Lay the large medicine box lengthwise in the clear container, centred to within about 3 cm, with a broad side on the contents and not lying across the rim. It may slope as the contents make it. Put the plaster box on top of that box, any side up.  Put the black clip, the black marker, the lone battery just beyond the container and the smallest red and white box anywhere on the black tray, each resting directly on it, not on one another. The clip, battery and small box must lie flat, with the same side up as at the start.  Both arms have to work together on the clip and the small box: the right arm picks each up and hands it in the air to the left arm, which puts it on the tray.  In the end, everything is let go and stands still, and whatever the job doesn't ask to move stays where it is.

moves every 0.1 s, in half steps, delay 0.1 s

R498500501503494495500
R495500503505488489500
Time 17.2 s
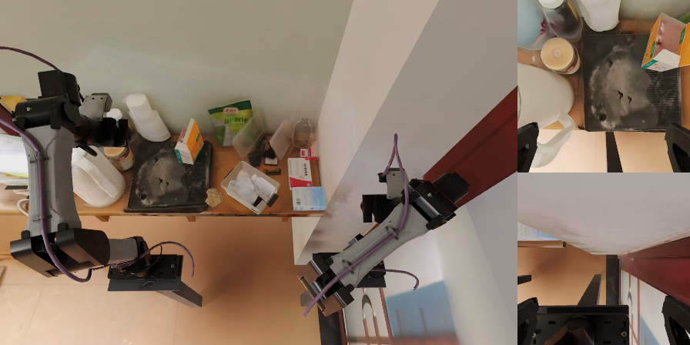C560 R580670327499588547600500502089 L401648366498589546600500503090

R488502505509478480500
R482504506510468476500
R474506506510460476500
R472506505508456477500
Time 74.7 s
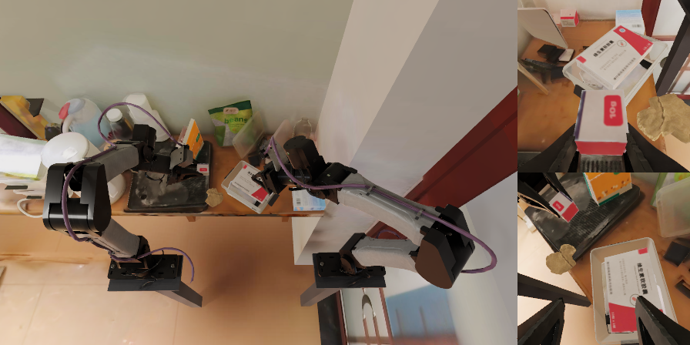C560 R500675354431562538564526573050 L453691365587547513512506401027

R521516524452544496500 L438530542517448492490
R521516524452546496500 L438522540517448496490
R521516524453548496500 L438518542520446503490
R519516521454548495500 L436514541518444509490
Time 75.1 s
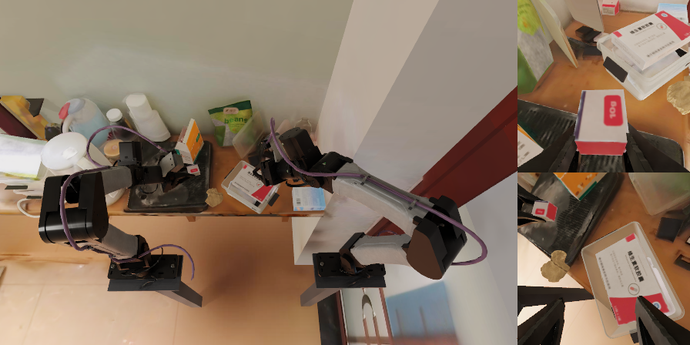C560 R502676358439570537576539552050 L444698368583543536537507407027

R522518520456548495500 L434510541520444511490
R524518520456550493500 L431508538515442512490
R524518520458550494500 L427506535514440512490
R524518520458552494500 L426504533510438509490
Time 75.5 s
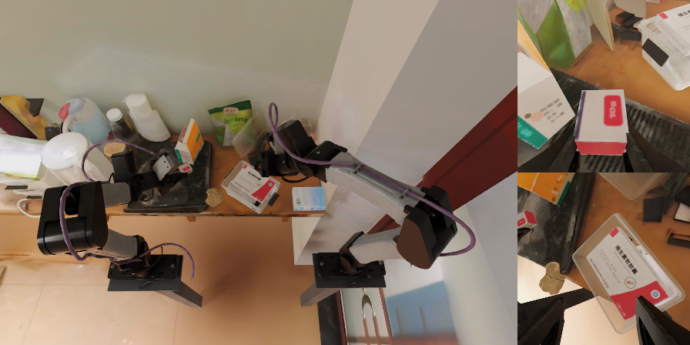C560 R503677361447577535585546527050 L436701372569544557558513420027

R526518521461552492500 L422502530509438506490
R526518521461554492500 L420500531507436504490
R526518521461554490500 L418498531508436502490
R526518519463554491500 L420496540505436495490
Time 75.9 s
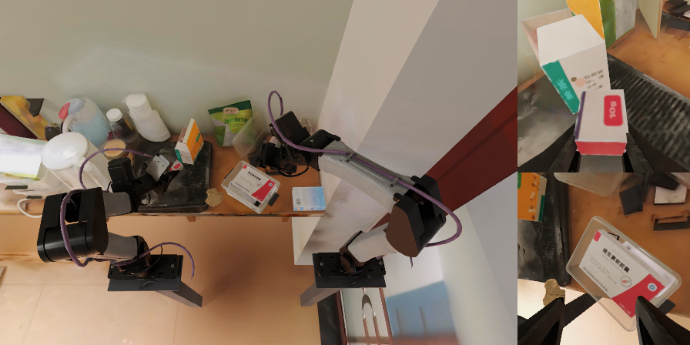C560 R505678365456584533588547499050 L428703375550546573577515438027

R529518518463554491500 L418494545504438491490
R530520514466552489500 L432498565502446484490
R530518514468550490500 L444502581501456480490
R526518511474544489500 L458494586507466481490
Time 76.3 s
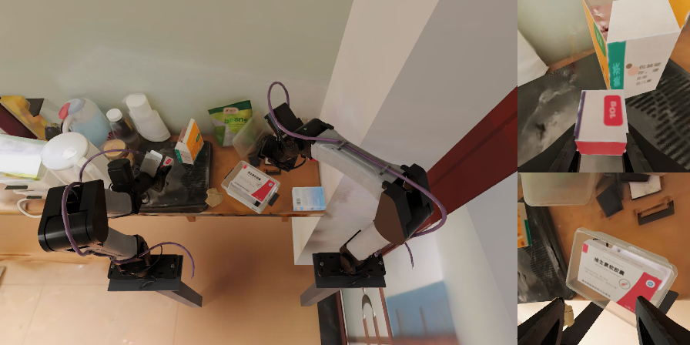C560 R506679369465589530586543472050 L419706381534548581590508458027

R528518511472546489500 L472494588513476483490
R528518513472550487500 L486502581515484483490
R529518518470554486500 L494516564513488489490
R533520517470556486500 L496520547514492495490
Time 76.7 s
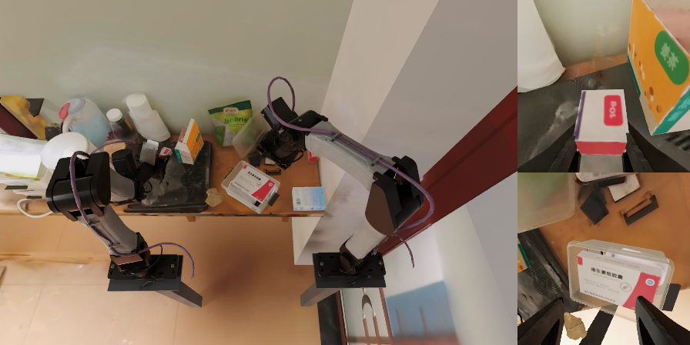C560 R507680372472592527578538451050 L416710393530546583594497467027

R535522515471558484500 L495512530515492500490
R536522513471560484500 L494506525516492502490
R536524511473560483500 L494500523516494502490
R537524509473560483500 L494506517512494503490
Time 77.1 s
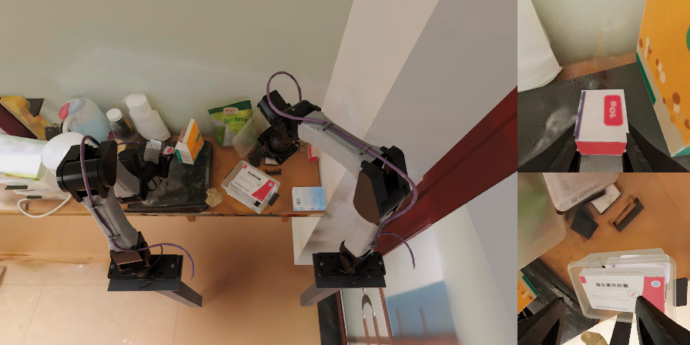C560 R509682376481595524564530429050 L417715397531544585595496468027

R539528510474560481500 L494506509508494502490
R541530510474560481500 L493506502503494503490
R541538510474562479500 L494506499501494502519
R543544509474562479500 L494506499500494502519
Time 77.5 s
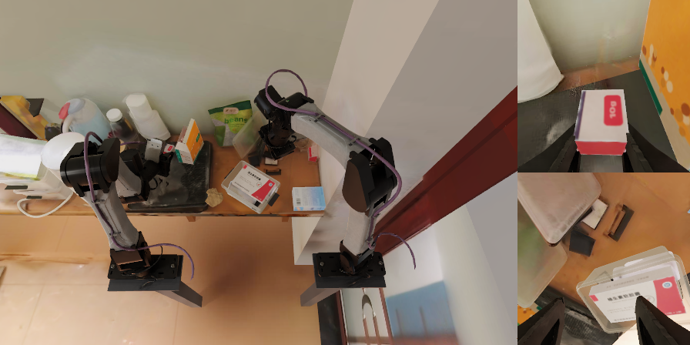C560 R511684380489598520543522413050 L417715399531541586595497468027

R543566503478552482500 L494506499500494502517
R544584499479542484500 L493506496500492502500
R539582493483530485500 L493506496500492502500
R533586494486520488500 L492496492500494502500
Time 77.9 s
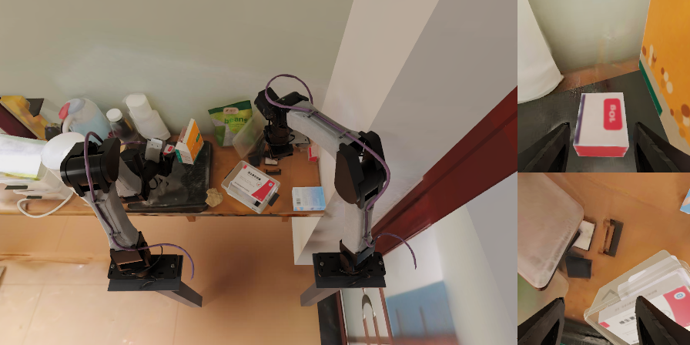C560 R514692382497599514523514404050 L417715399530541586595498468044

R526584494490512489500 L489486487500494500500
R522564495492508490500 L487464478500494500500
R519542497492506490500 L487442470
R517526498492506490500 L484426465
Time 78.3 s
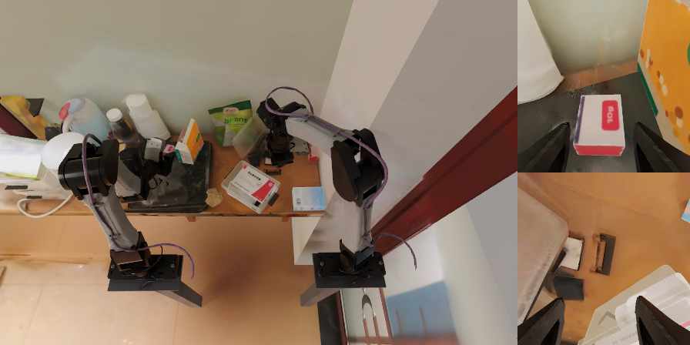C560 R516701382498599512519513403050 L417712398530541586595497468044

R520522493490506489500 L483432463
R521522489488506489500 L487460464496496501500
R524522487488506489500 L491482463490498499500
R524524487488506489500 L493496463487498501500
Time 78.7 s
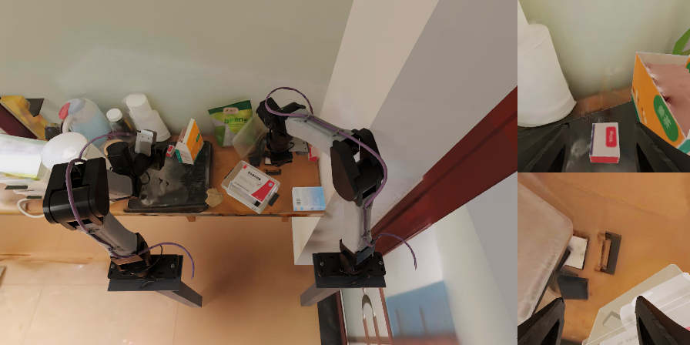C560 R515701383497599514518514403050 L415697396529536588595499469044

R522522487488504489500 L492492467489498501500
R522522487488504489500 L490488473496498501500
R522522485488504489500 L491496479
R522524485488504489500 L490498483
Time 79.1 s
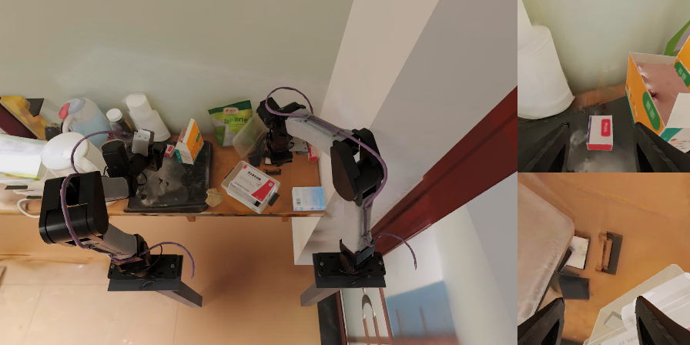C560 R515701384497599514518514403050 L415694393530540587595497469044

R522524485489504487500 L492494483
R523524483487504486500 L491486485
R525524484487504486500 L491482487
R525524484487504486500 L491482487
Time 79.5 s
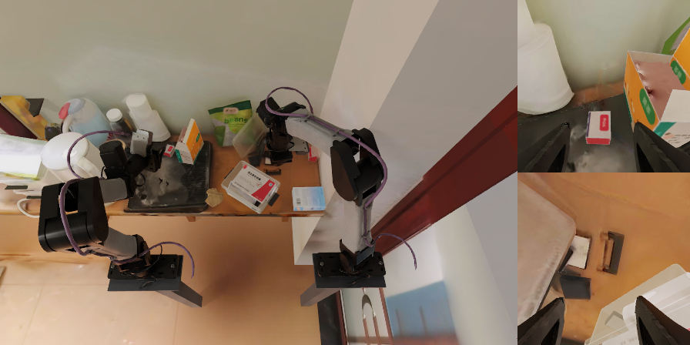C560 R515701384497599514518515403050 L414693391530541586595496469044

R525524484487504486500 L490488491
R523524483487504486500 L491490494
R523524483487504486500 L490494498503496505500
R523520483488504489500 L490494499503496505500
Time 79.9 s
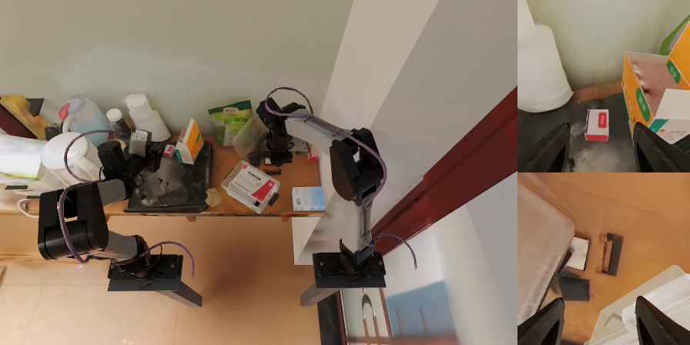C560 R515702384498599514518514403050 L414692390530542586595495469044

R520512485490504491500 L490490499505496505500
R520510485490504491500 L489488501507496506500
R520512485490504491500 L489486503507496506500
R518510484490504491500 L489488503507496506500
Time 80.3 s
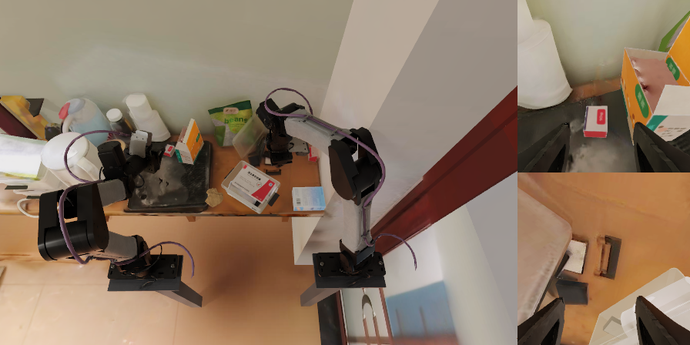C560 R515702384498599513517513402050 L415692389530543585595495469044

R518510484490504491500 L489488503507496504500
R518510484490504491500 L489486503509496504500
R518510484490502491500 L491486504509496504500
R518510486490502491500 L489486503509496504500
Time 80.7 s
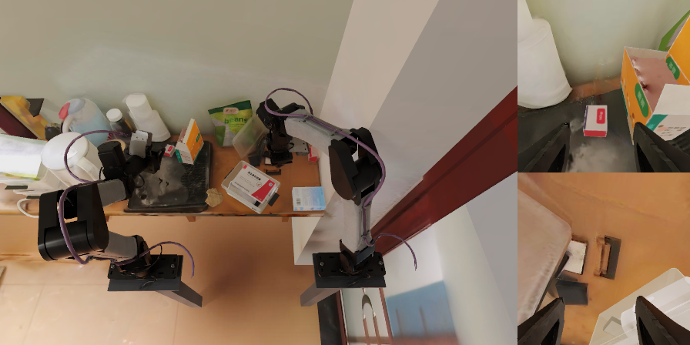C560 R516702383499599513517513402050 L415693389530543585595495469044

R516510487492502492500 L489486503509496504500
R513510491494502492500 L489486503509496506500
R512508493493502494500 L491486504509496504500
R512508493493502494500 L489486503509496504500
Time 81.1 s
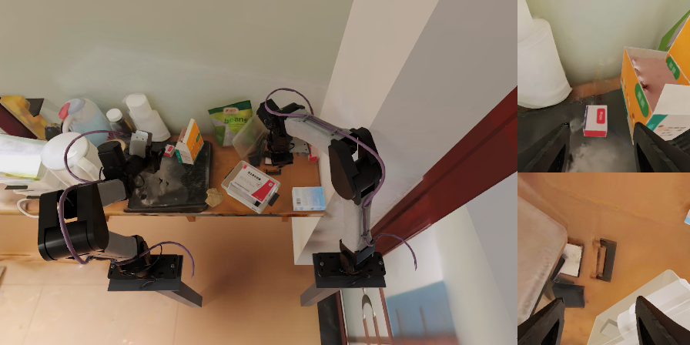C560 R516703383500599511517511402051 L415692389530543585595495469044

R510508492493502494500 L489486503509496504500
R510508492495502495500 L489486503509496504500
R510508492495502495500 L491486504509496504500
R510508492495502495500 L489486503509496504500
R510508492495502495500 L491488504507496504500
R510508492495502495500 L491488504507496504500
R510508492495500495500 L491488504507496504500
R508506494495500495500 L491488504507496504500
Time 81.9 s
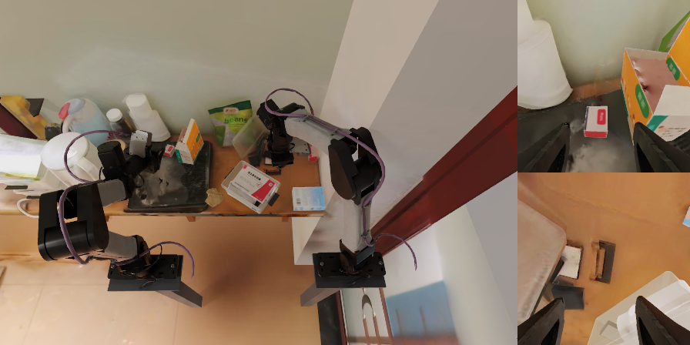C560 R517703383501599511516511402051 L414692389530543585595495469044

R505504495 L491488504507496504500
R503502497 L491488504507496504500
L491490502507496504500
L492494500503496503500
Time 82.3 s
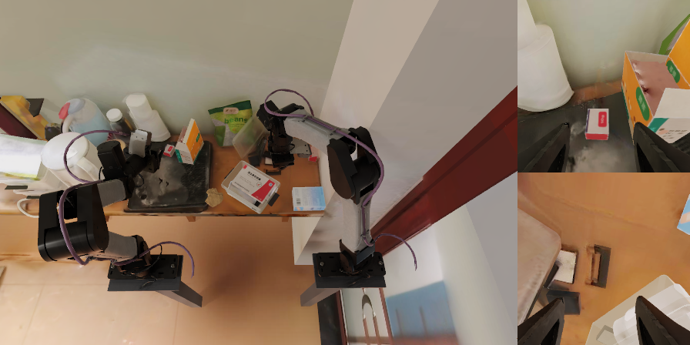C560 R518704382502600509517509402051 L414691390530541586595496469044

L494500499
L497506497
R498498501 L497508497
R497496503 L497508497
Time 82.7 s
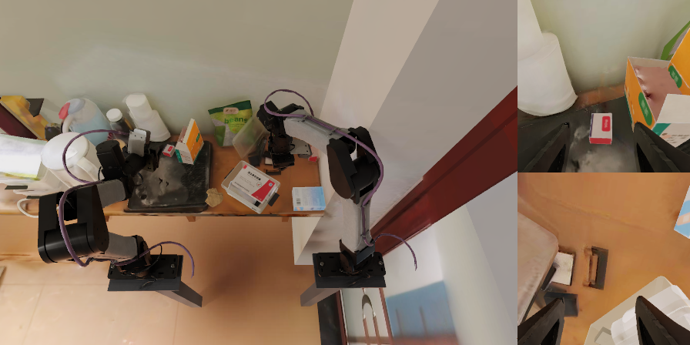C560 R518704381503600508517508402051 L414690390529540587595498470044

R497496503 L499508498
R497496503 L499508498
R499498504 L499508498
R500498502 L499508498
L499508498
R500518502 L499508498
R501540502499500504500 L499508498
R504564501 L499508498
R506578500 L499508498
R501562502 L499508498
R496550507503498505500 L499506498
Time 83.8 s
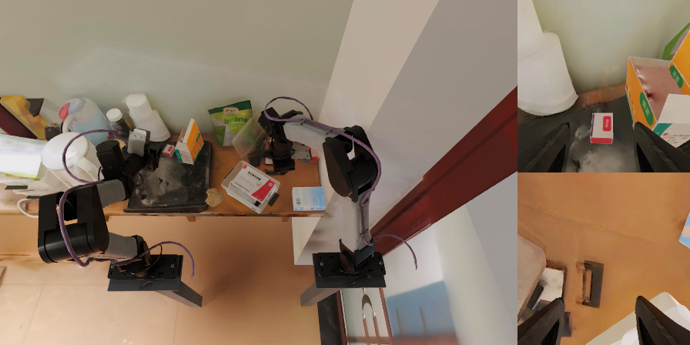C560 R520712381504600506516506401051 L413690390528540587595498470044

R494540509504498507500 L499506496
R497538505505498505500 L501506496
R498538501 L501506496
R498534501 L501506496
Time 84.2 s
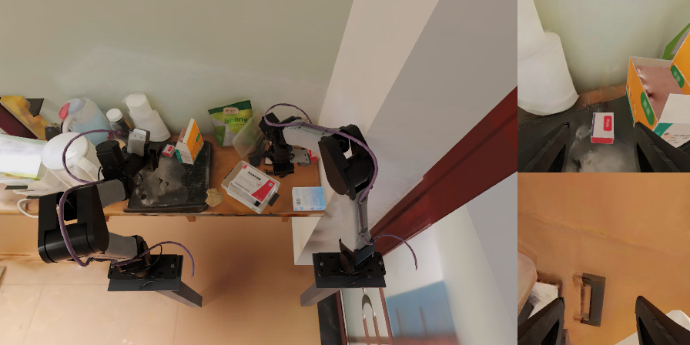C560 R520718382503600508515507401051 L413690390528540587596498470044

R498530501 L501506496
R498522500 L501506496
R500522498 L500506498
R500524498
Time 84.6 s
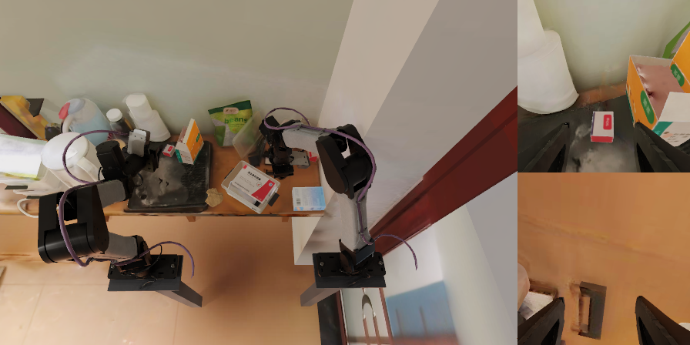C560 R519721382503600509515508401051 L413690390528540587596498471044

R501524496
R501522496 L500504498
R501518496
R501518494498498501496
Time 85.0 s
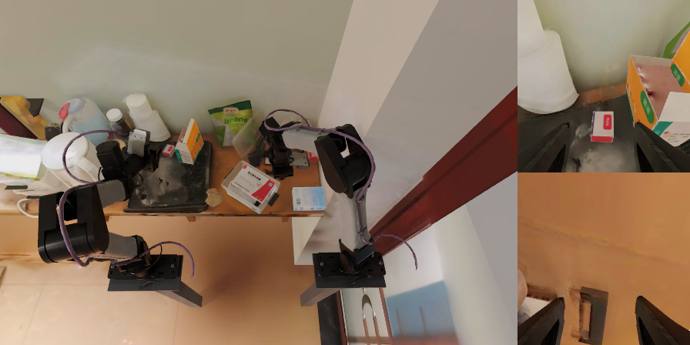C560 R519722382503600509515509402051 L413690390528540587596498471044

R502518492
R502518492
R502514492
R501512494
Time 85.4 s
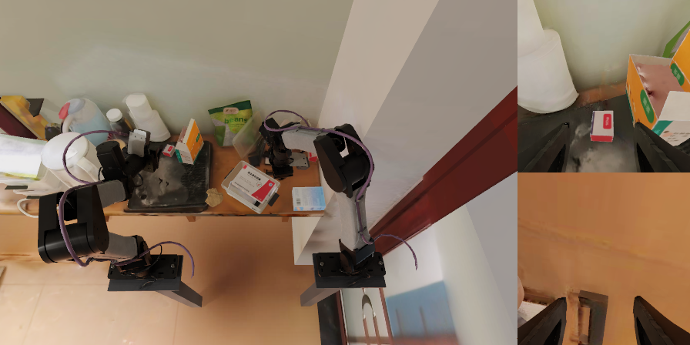C560 R519723382503600509515509401048 L413691390528541587596498470044

R501510494
R501510494
R501510494
R502510492
R501510494
R501508494
R501508496
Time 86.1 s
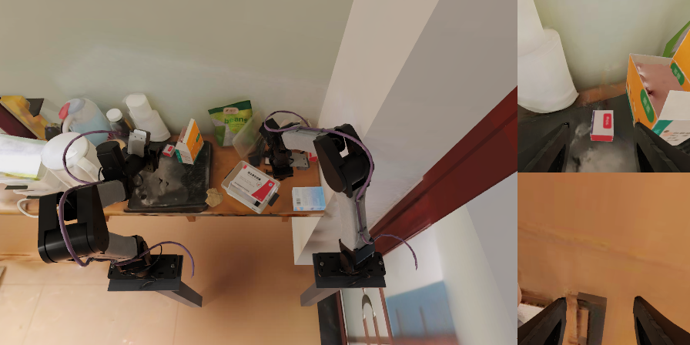C560 R520724382503600509515508401048 L413691390528541587596498470044

R501508496
R501508496
R501508496
R501508496
R501508496
R501508496
R501508496
R501508496
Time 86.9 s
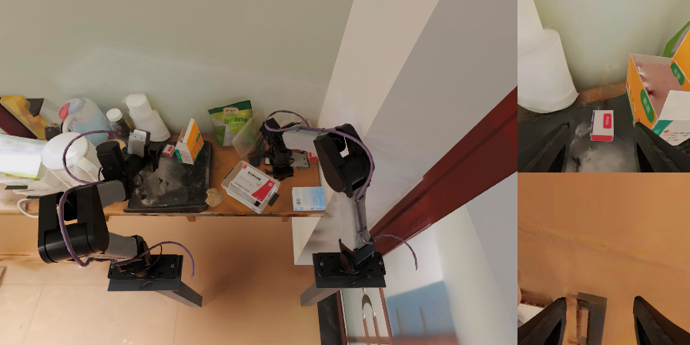C560 R520724382502600509515508402048 L413691390528541587596498470044

R501508496
R501510496500498500460 L518492484498504501495
R501512496500498500460 L539484469496508501495
R500506500502498500472 L558476451495512503500
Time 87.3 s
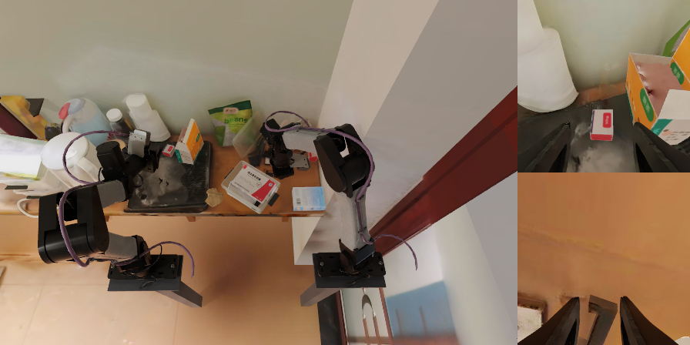C560 R520724381502600507516506401025 L414690389528541587595498470042

R500506502504500501479 L568470443493516502500
R500506502502500500479 L567480441489516501500
R494496507506500501479 L564490436485516502500
R487486509507500504490 L565498432485516502500
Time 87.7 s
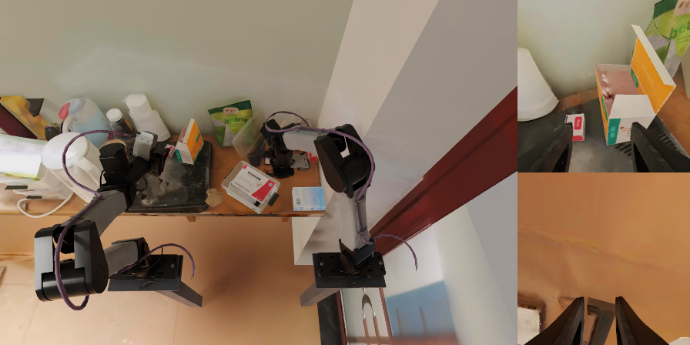C560 R520724381502600507516507402022 L424683382535539585592500462041

R484478513509500504490 L566498428485516502500
R484476513509500504490 L545506445485512502500
R485468511507502504490 L542504447487512503500
R485458509507502504490 L545502443486514505500
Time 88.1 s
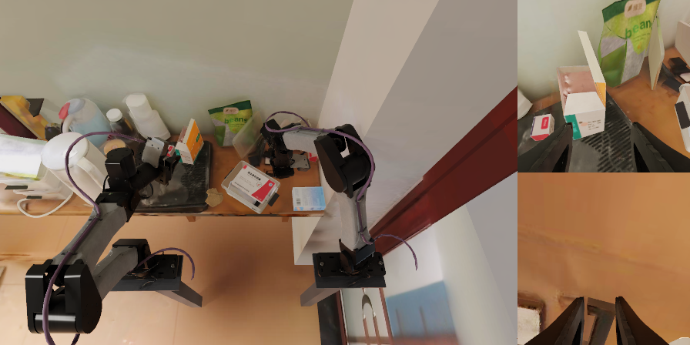C560 R520724381502600507516507402022 L434679373543541580588501453041

R486446507509502504490 L558488434491520504500
R486446507509502504490 L544486449493516502500
R484432504509502504490 L541484451493516502500
R483422502509502504490 L546480448495518505500
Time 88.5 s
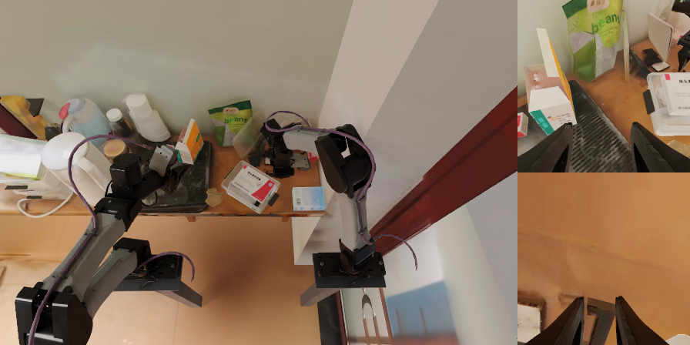C560 R520723381502600507516507401022 L442678364550543575583501444041

R482414498507502504490 L557468438497524503500
R484424500507502504490 L541468453500518502500
R486424497507502504490 L538466454500516502500
R489424493506502501490 L546470450500520502500
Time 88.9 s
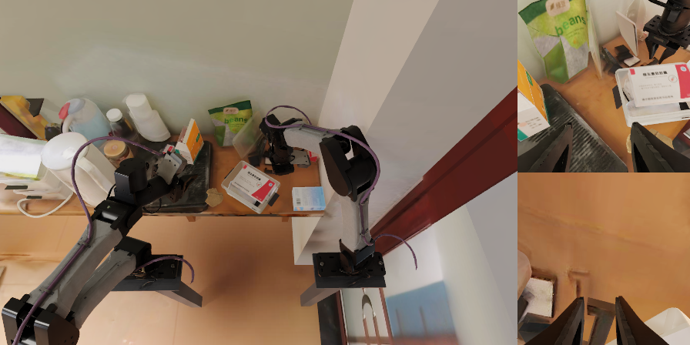C560 R519717380501600508516508402022 L450676356559544568575502434041

R488418489506502501490 L561470439497528503500
R487426495507502504490 L540472456500518502500
R488414491507502504490 L545476470500516500500
R491404487506502501490 L556482473500518500500
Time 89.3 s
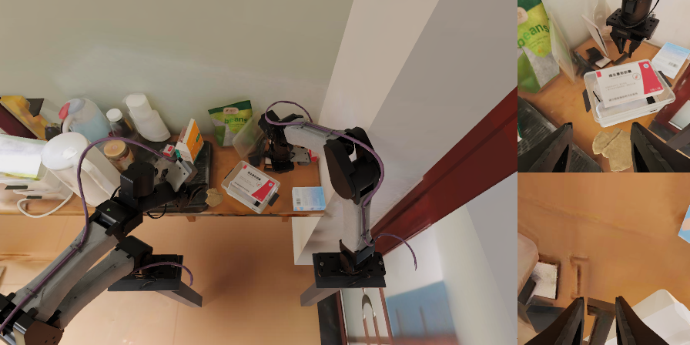C560 R518711379501600508516508402022 L459673348567546558564504423041

R489400487506502501490 L562482475500520500500
R475396475506492501490 L558484498503510497500
R465398460502484500490 L549484525508500494500
R467414461500482498490 L537480532508496492500
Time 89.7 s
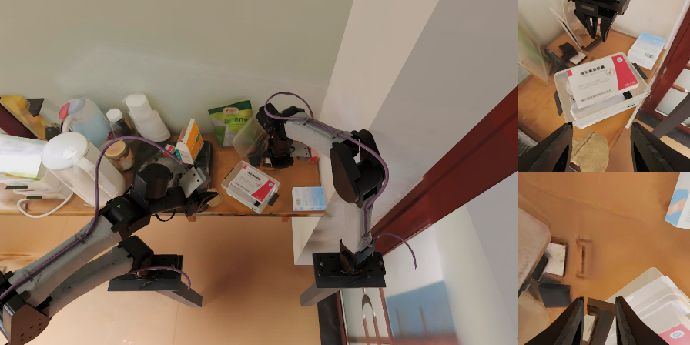C560 R516701378501600509518508402022 L468677344572551548554502416041

R456422454500474498490 L525474525508496492500
R451432448500468498490 L513466514509496490500
R457442456500470498490 L509462506511498490500
R449440456504468501490 L507464504509498490500
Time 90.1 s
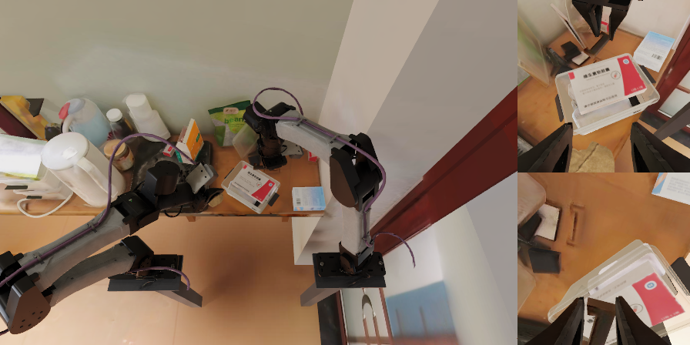C560 R508694372500600508530507405022 L470679347570552549556503417041

R449442456504466501490 L508470502506498491500
R453446459504468501490 L508472502506498493500
R452450461504470501490 L506474501506498493500
R461458467504474501490 L506476501503500495500
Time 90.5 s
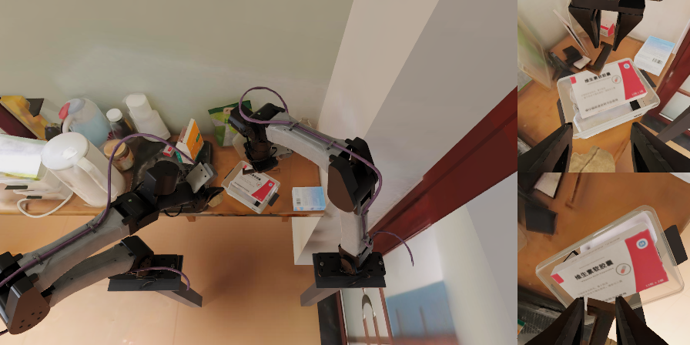C560 R499688366498600509545509411022 L471678347571550550556503417041

R468466471502478500490 L506476501504500493500
R471472474502480499490 L506476501504500493500
R478476480502484499490 L506476500503500495500
R482478483502486500490 L506476500503500495500
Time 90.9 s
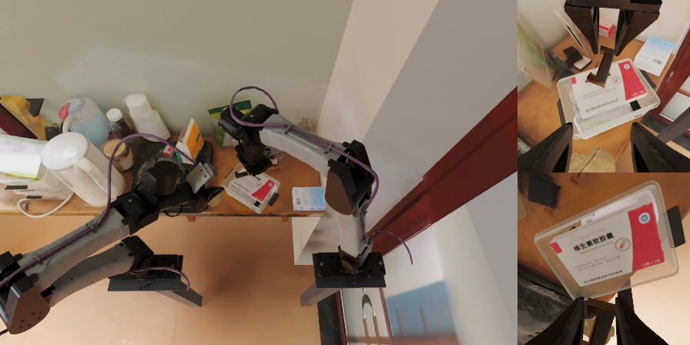C560 R494685362496599510554510417022 L471678348571550550556503417041

R485478486502488500490 L506476500503500495500
R483476485504488501490 L506476500503500495500
R479474484504488501490 L506476500503500495500
R479476484504488501490 L506476501503500495500
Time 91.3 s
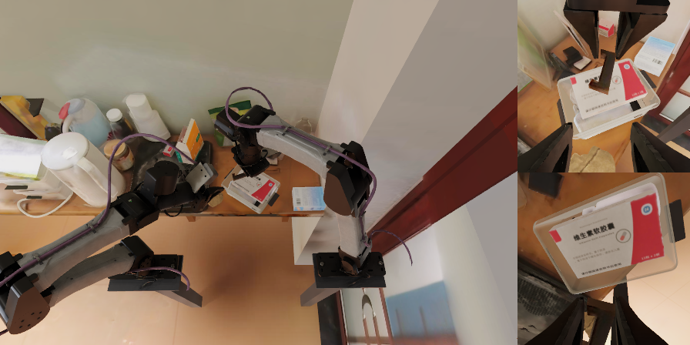C560 R492684360496599510558511419022 L471678348571550550556503417041

R483476487504490501490 L504476501503500495500
R490480491502494500490 L504476501503500495500
R493482494 L506476500503500495500
R495482495 L507476498503500495500
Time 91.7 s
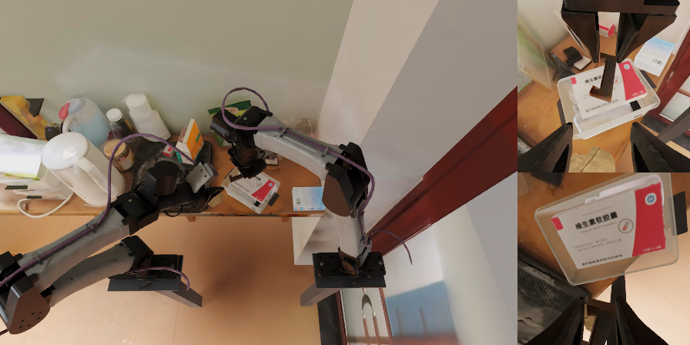C560 R490683359495599510561511421022 L471678348571550550556503417041

R495484495 L506478500503500495500
R495482495 L504476501503500495500
R495482495 L504476501503500495500
R495482495 L506476500503500495500
R495484495 L507476498503500495500
R495484495 L506476500503500495500
R495482495 L504476501503500495500
R495484495 L504476501503500495500
R495484495 L506476500503500495500
R493482494 L507476498503500495500
R495484495 L513482507503508495500
R495482495 L516490517501512496500
R495482495 L526494521501522496500
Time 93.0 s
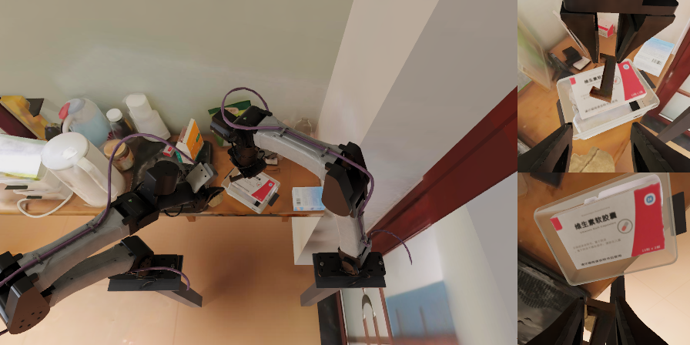C560 R490683359496599510561511421021 L471678348571550549556503417040

R495482495 L531494524501528496500
R493484494 L538482522506526493500
R495484497 L541472517511522490500
R495484497 L538462512513518489500
